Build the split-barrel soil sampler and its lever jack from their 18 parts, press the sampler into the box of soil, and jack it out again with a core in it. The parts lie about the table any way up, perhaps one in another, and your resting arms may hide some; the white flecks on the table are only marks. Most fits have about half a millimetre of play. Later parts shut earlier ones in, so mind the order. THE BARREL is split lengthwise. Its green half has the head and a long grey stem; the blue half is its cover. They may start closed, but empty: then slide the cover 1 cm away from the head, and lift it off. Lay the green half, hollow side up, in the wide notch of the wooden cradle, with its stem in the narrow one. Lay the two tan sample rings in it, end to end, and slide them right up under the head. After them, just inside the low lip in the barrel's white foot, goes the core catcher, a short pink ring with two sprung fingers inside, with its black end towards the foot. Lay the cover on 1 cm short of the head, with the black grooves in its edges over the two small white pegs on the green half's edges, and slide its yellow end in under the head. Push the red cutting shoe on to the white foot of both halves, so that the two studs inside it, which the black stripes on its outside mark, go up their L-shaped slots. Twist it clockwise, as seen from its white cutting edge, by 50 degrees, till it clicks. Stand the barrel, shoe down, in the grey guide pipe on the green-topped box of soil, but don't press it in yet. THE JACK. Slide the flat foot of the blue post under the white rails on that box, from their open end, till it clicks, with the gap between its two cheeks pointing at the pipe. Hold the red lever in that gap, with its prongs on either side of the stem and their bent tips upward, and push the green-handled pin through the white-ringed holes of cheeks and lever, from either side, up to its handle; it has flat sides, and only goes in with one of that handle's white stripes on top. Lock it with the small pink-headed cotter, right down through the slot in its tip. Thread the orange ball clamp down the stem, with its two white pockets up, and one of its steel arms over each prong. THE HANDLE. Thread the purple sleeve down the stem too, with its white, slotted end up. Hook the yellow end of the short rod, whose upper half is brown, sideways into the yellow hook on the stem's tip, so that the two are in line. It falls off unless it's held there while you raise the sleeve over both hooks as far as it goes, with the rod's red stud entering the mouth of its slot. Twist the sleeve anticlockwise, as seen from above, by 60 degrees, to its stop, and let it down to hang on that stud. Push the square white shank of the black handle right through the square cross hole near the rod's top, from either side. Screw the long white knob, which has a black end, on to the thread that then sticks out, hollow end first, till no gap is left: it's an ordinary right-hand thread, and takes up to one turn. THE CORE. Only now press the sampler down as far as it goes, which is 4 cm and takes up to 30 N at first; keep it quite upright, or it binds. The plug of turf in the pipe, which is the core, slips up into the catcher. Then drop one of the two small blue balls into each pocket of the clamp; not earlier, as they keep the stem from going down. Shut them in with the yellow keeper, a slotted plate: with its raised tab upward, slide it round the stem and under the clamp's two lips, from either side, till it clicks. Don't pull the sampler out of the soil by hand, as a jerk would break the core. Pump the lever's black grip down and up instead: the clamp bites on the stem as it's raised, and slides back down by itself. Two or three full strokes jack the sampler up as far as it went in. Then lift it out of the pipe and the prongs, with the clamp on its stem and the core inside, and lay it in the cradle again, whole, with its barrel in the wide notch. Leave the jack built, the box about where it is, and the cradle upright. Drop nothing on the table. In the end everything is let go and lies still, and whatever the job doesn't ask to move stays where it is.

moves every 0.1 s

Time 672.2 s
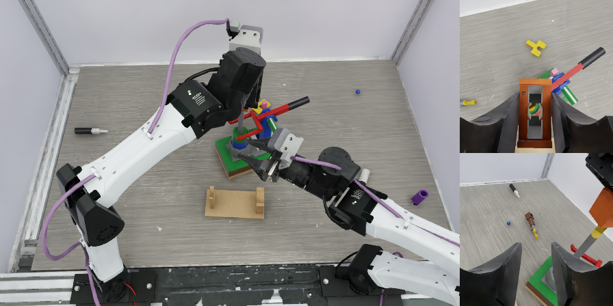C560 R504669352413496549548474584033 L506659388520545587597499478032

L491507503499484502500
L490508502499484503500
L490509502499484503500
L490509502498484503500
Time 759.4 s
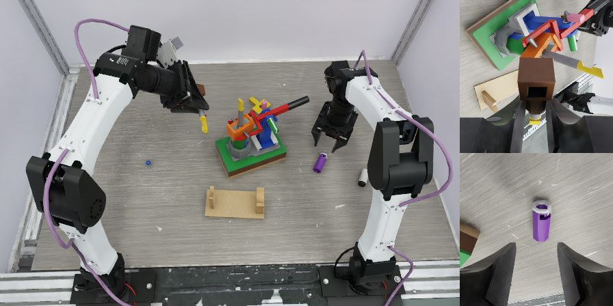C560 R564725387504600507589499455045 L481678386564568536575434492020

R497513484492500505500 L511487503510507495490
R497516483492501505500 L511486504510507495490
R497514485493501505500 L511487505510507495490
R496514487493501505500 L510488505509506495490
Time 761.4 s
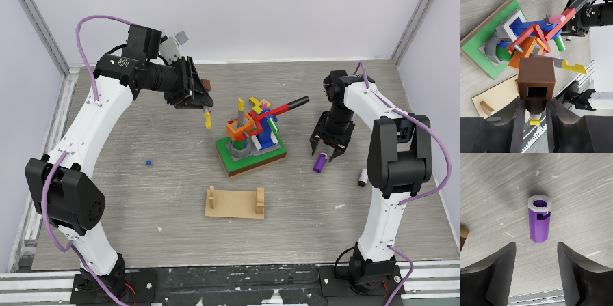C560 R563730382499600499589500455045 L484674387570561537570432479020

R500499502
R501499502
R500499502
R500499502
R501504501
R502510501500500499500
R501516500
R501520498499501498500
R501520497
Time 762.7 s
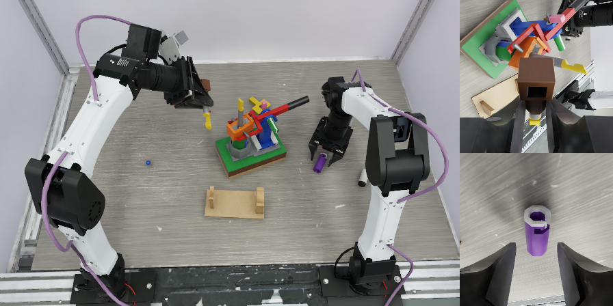C560 R563736381500600497589499455045 L484674387570561537571432479020

R500514499
R500514498
R500512498
R500510498
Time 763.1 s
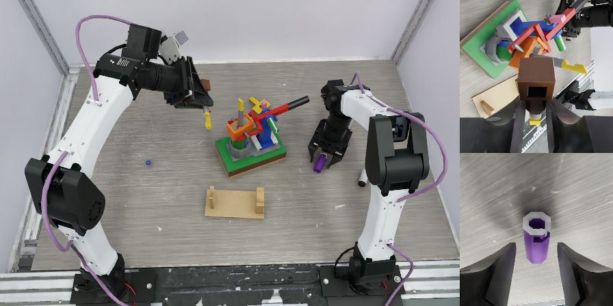C560 R563738381500600498589499455045 L484674387570561537571432480020

R500507499
R500506499
R500506498
R500505498
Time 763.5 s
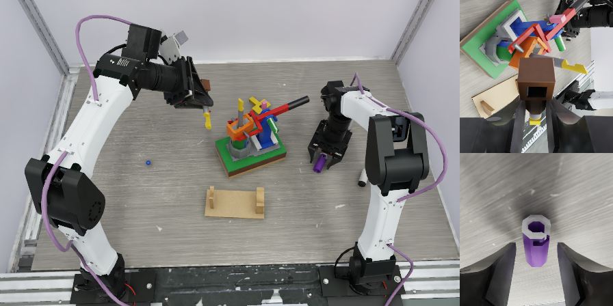C560 R563739381500600498589499454045 L484674387570561537571432480020

R500504499
hold
hold
hold
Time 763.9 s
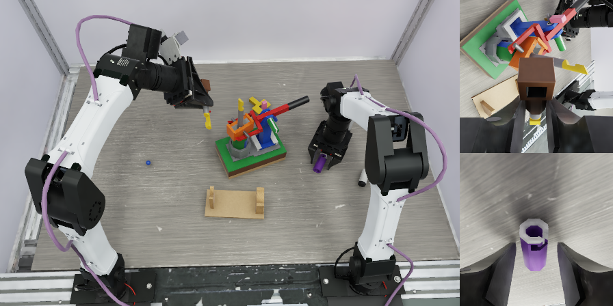C560 R564740381501600498589498454045 L484674387570561537571432480020

hold
R499500499500499500468
R499500499500499500468
R499499499500499500477
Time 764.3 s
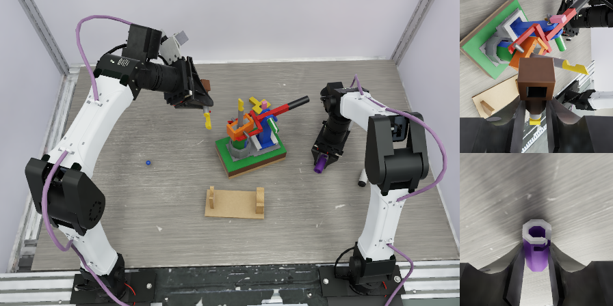C560 R564740381501600498589498454024 L484674387570561537571432480020

R499499499500499500490
R499499499500500500490
R499499499500500500490
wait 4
R500493503501500501490
R500487507502500501490
R500481507
R500475508503500501490
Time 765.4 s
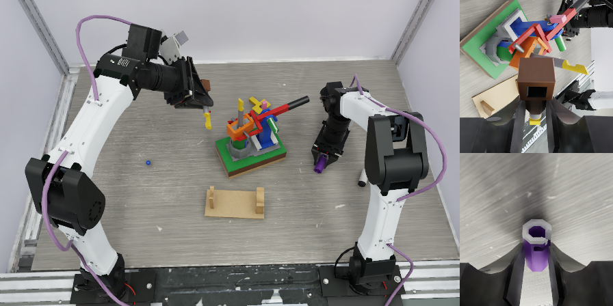C560 R563740381502600498589498454024 L484674387569561537571432480020

R498466509504500502490
R497460509505499504490
R494449510508496506490
R491442510510494509490
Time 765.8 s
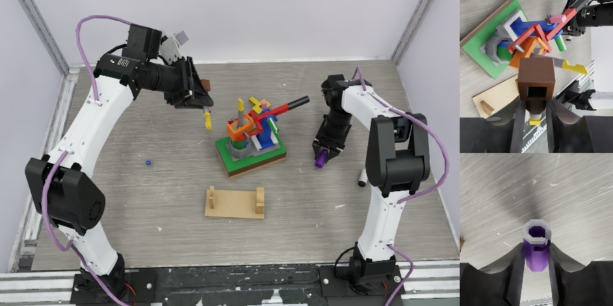C560 R563732382501600500589499455024 L484674387569561537571432480020

R487437509513490511490
R483437508514487513490
R482438506516484514490
R481440506517482514490
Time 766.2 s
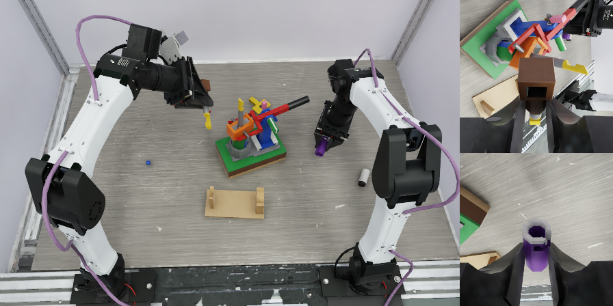C560 R560720384493599509592510462024 L484674387569561537571432480020

R482442505519480514490
R482442506521479514490
R483445504522479513490
R483446504522479512490
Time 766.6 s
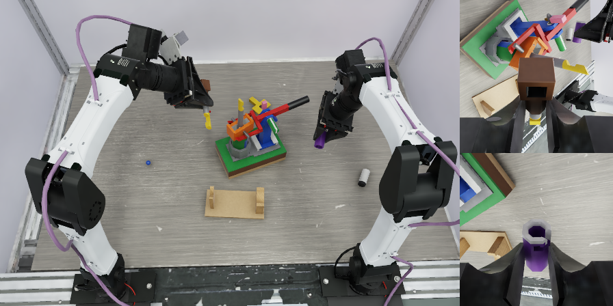C560 R556706383479595521595525482024 L484674387569561537571432480020

R483447505523479512490
R483448505524478511490
R482448507526478511490
R482446509528478510490
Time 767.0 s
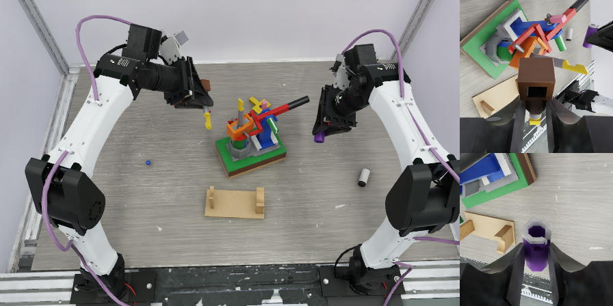C560 R553696381467590530594534502024 L484674387569561537571432480020

R480446510530478510490
R479447510530478509490
R478448511531479509490
R477450511530479509490
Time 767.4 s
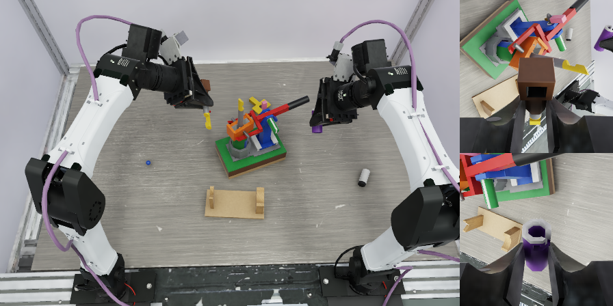C560 R548685381456580542590537525024 L484674387569561537571432480020

R476451512531479508490
R474453512530479508490
R472455513531480508490
R471454514531480508490
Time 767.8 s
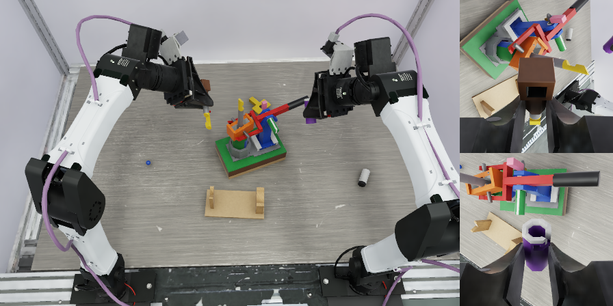C560 R543677382446569548583535543024 L484674387569561537571432480020

R469454515532481508490
R467452516533481509490
R463453516534481510490
R461452516534481510490
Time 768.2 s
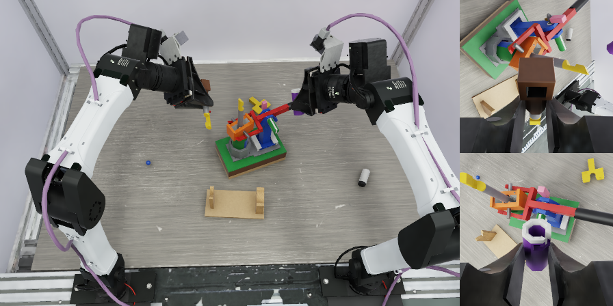C560 R533671385434554552573528563024 L484674387569561537571432480020

R457452517534482511490
R455451516533483512490
R453453513533483514490
R453454510532483515490
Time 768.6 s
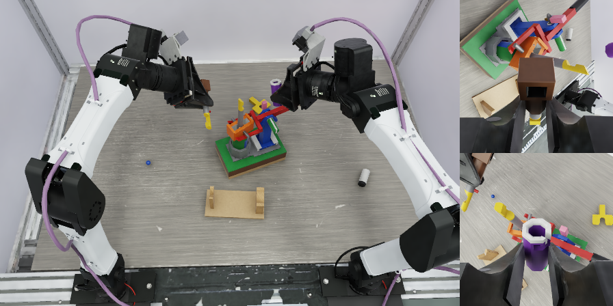C560 R520666387423537551561520577024 L484674387569561537571432480020

R454455506531483515490
R457454502530484515490
R466458502525487514490
R471465500522489513490
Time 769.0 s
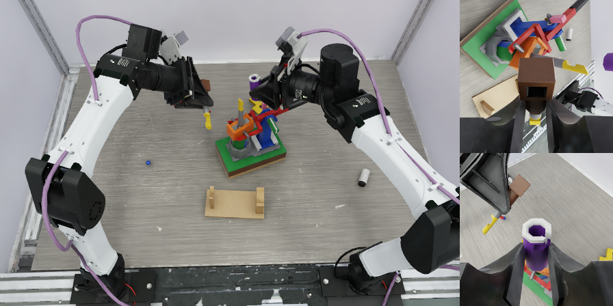C560 R509661386414521546549511586024 L484674387569561537571432480020

R476471499520491512490
R478476498518491511490
R482477498516492509490
R488479500514494508490
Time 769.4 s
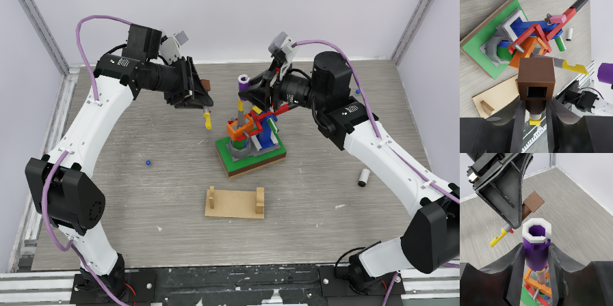C560 R503659385410510542543505590024 L484674387569561537571432480020

R493483501512496507490
R495488500510496506490
R496490500508496505490
R496489500508496505490
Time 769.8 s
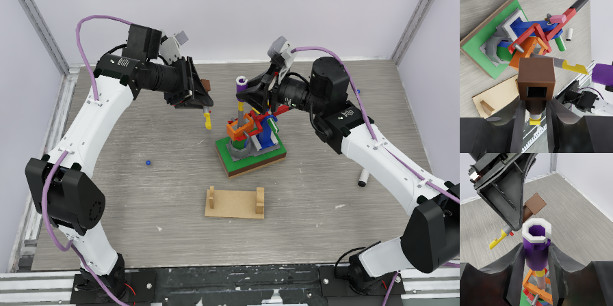C560 R502661385409506542542503591024 L484674387569561537571432480020

R497490501508497504490
R497489501507497504490
R498488501507497503490
R498485501507497504490
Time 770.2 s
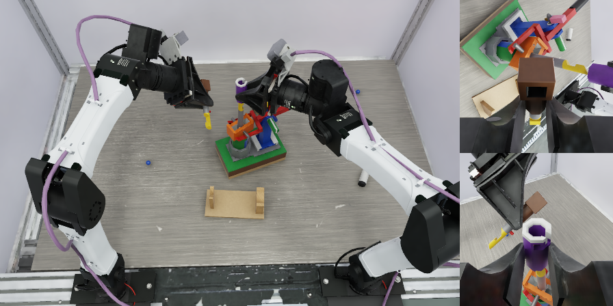C560 R501662385409506541541502591024 L484674387569561537571432480020

R498485501507497503490
R498485501506497503490
R498486501506497503490
R499486501506498503490
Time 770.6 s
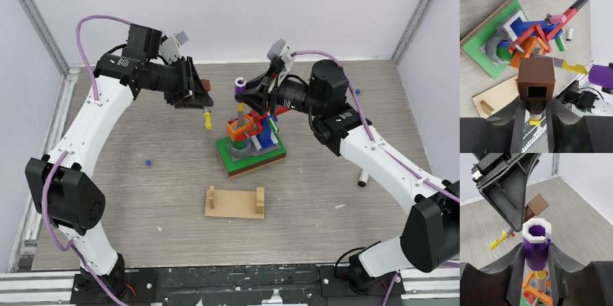C560 R501661385408504540540501592024 L484674387569561537571432480020

R500487501505499503490
R501490502504500502490
R501493501
R501496501
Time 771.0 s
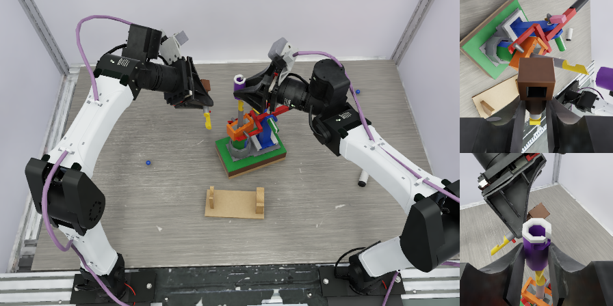C560 R500658385408500538538498592024 L484674387569561537571432480020

R501498501
R501499501
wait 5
R501501499500497500490
R501504498500495500490
R502506499500494500490
